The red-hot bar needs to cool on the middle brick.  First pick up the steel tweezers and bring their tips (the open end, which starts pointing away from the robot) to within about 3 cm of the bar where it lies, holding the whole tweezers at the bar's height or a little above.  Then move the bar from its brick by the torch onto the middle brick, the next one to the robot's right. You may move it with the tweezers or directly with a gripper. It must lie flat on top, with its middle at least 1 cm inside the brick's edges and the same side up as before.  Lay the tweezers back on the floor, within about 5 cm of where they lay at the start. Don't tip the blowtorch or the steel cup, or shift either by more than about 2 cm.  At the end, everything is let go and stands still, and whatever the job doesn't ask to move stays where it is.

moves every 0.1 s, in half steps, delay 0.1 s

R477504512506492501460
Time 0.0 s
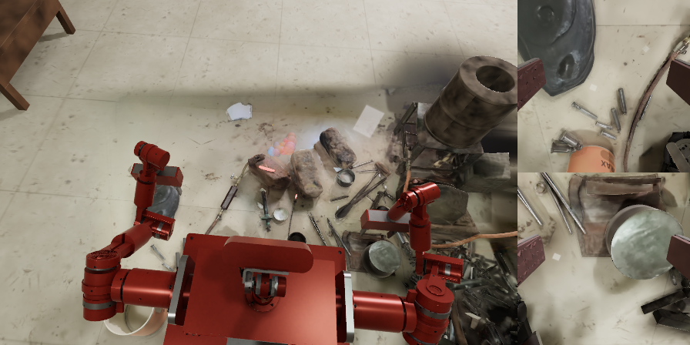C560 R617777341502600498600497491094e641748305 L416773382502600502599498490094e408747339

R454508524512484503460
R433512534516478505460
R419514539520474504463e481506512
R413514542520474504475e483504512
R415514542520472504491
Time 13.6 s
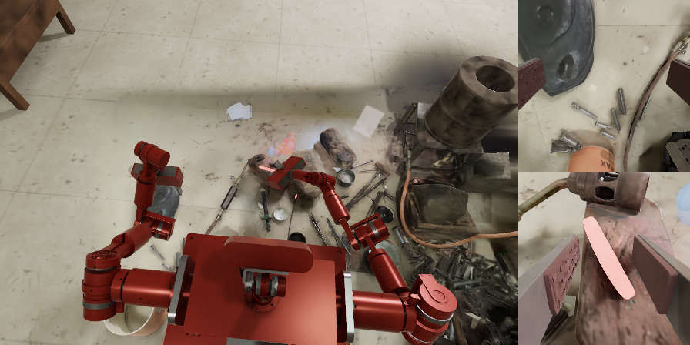C560 R516799426444564552567499574040e589742326 L416773382502600502599498490094e408747339

hold
hold
R500500500498500498460
R500500500498500498460
R500500502500500500476
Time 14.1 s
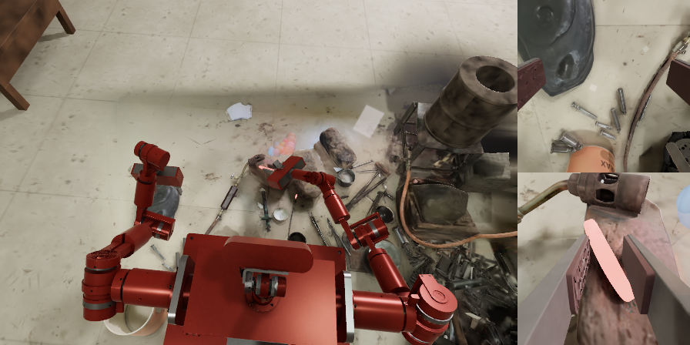C560 R515798427444564552568500574015e588742326 L416773382502600502599498490094e408747339

R500502500500500500486
R500500500500500500486
R500500500500500500486
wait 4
R509486491
R518472482
R534458481500512498490
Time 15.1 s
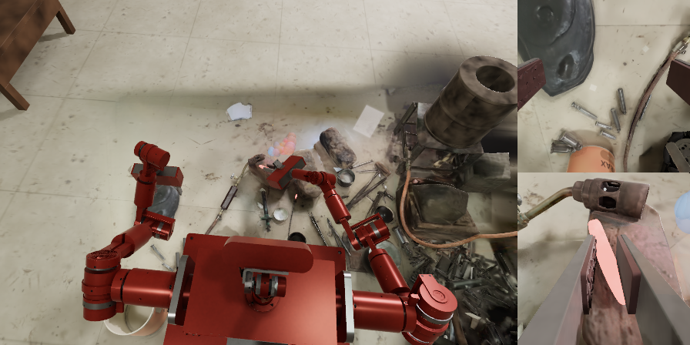C560 R516796425443564552567500574014e591743325 L416773382502600502599498490094e408747339

R541446482500520498490
R570468498502524498490
R600494513502528500490
R614506518500530500490
R614504520500530500490
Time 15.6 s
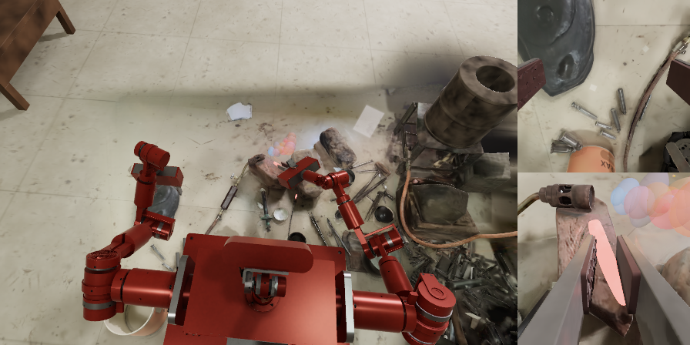C560 R533788424456564562581500558014e603750320 L416773382502600502599498490094e408747339

R616506520500530498490
R614506518500530498490
R596526515500526500490
R578544513500520500490
R543560506500510500490
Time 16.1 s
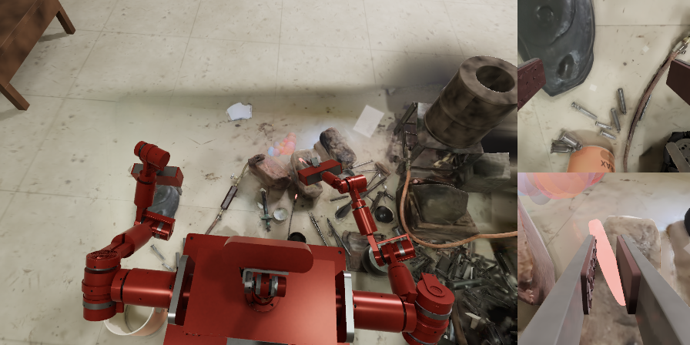C560 R562793429474564572594500534014e611753314 L416773382502600502599498490094e408747339

R514570501
R502554500
R498532500
R498522500
R498518500
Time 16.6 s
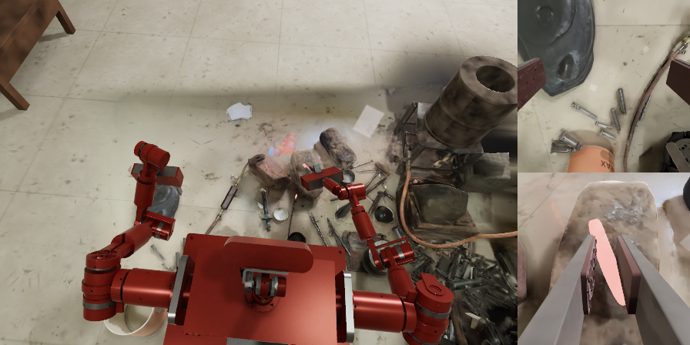C560 R565805430475564573595500532014e611755312 L416773382502600502599498490094e408747339

R500510500
hold
hold
hold
R500500500500500500528
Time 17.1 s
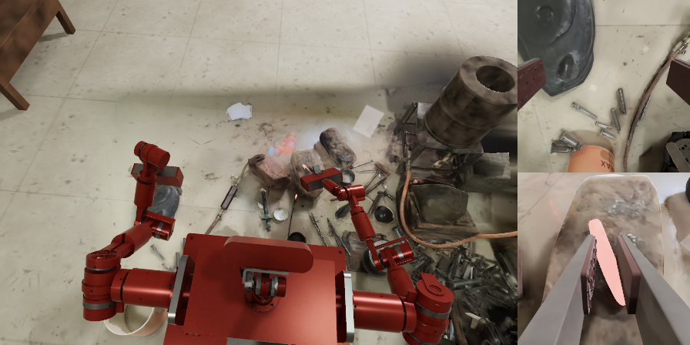C560 R565807430475564573595500532014e611755312 L416773382502600502599498490094e408747339

R500500500500500500528
R500500500500500500519
hold
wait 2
R503480492
R507460483
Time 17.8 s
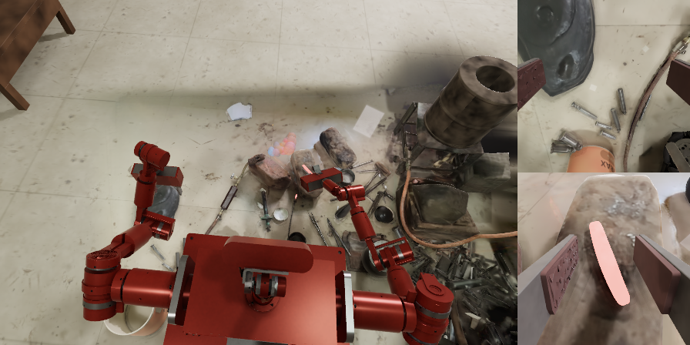C560 R565806429475564572594500533042e611756311 L416773382502600502599498490094e408747339

R510450475
R511448471
R517444464
R522440458
R528442449
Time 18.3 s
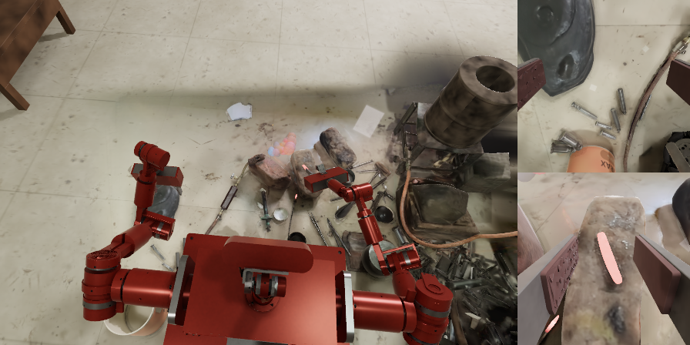C560 R567790420475564572594500533042e618757307 L416773382502600502599498490094e408747339

R529442443
R524454452
R517464464
R509482483
R504496496
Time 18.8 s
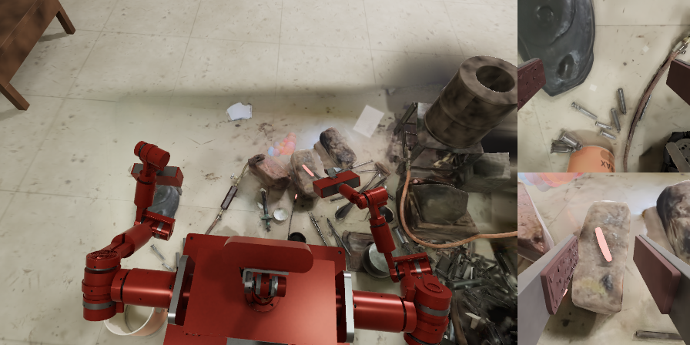C560 R572780410475564573594499533042e624758302 L416773382502600502599498490094e408747339

hold
hold
hold
hold
hold
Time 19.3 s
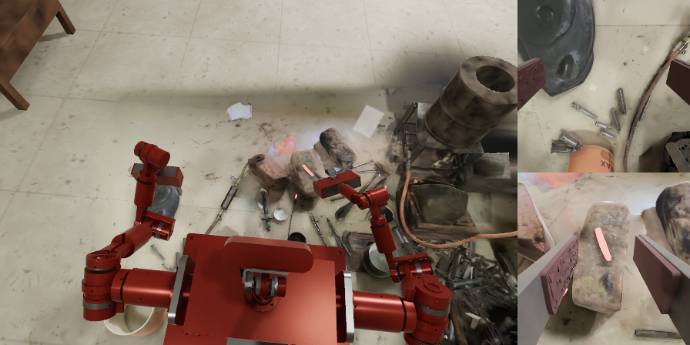C560 R573779410475564573594499533042e624758302 L416773382502600502599498490094e408747339

hold
hold
hold
hold
hold
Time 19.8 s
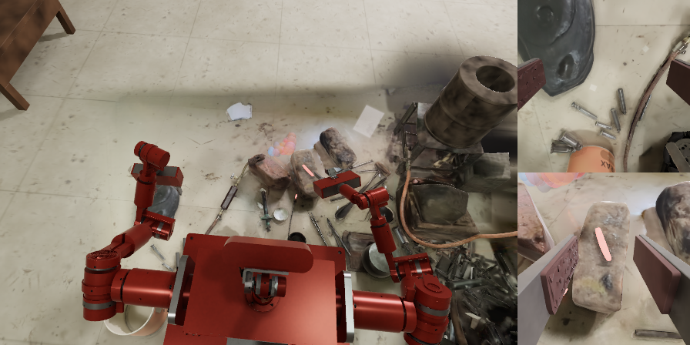C560 R573779410475564573594499533042e624758302 L416773382502600502599498490094e408747339

hold
hold
hold
hold
hold
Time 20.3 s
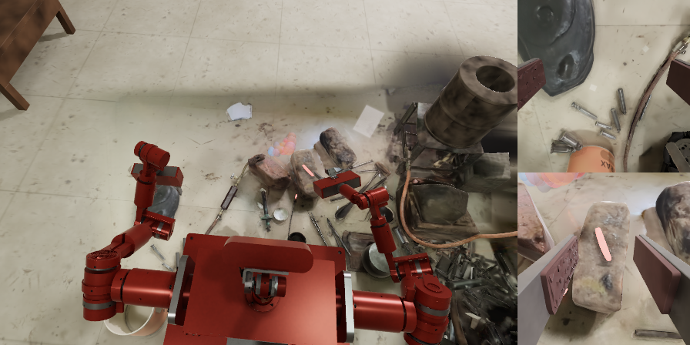C560 R573779410475564573594499533042e624758302 L416773382502600502599498490094e408747339

done
